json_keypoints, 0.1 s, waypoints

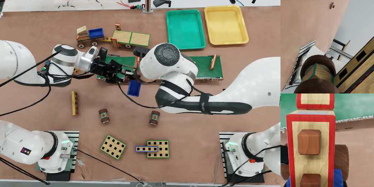R 284 57 295, 19 31 -93, -10 -94 -33, 53. L 315 113 255, -29 -92 -25, 37 -35 86, 52. Camera -22 4 1024, 31 4 -95, 1 -100 -4
{"right": {"points": [261.9, 19.7, 407.2, 288.2, 90.8, 307.3, 280.7, 22.8, 283.3]}, "left": {"points": [349.8, 223.9, 284.3, 328.1, 100.5, 285.6, 301.9, 125.3, 223.7]}}

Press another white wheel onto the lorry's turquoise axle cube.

{"right": {"points": [262.4, 22.2, 409.9, 286.5, 75.5, 303.9, 283.2, 45.4, 293.0]}, "left": {"points": [353.7, 249.3, 293.1, 324.5, 132.9, 277.6, 312.9, 143.9, 249.8]}}
